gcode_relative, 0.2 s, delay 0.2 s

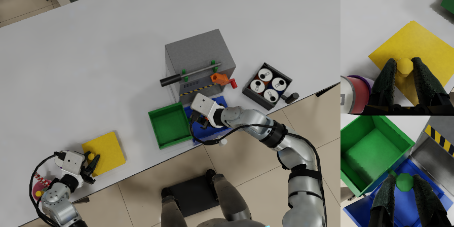R 365 -74 104, 46 42 -78, 70 -72 2, 22. L 352 281 77, 59 -50 -63, -65 -76 0, 20. Camera 175 81 869, 28 -10 -96, -33 -94 0

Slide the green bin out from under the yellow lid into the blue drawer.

T1 G91 G1 X-0.7 Y-25.9 Z-1.3 A0.0 B0.0 C0.0 S0.0
T2 G91 G1 X0.0 Y0.0 Z0.0 A0.0 B0.0 C0.0 S0.0
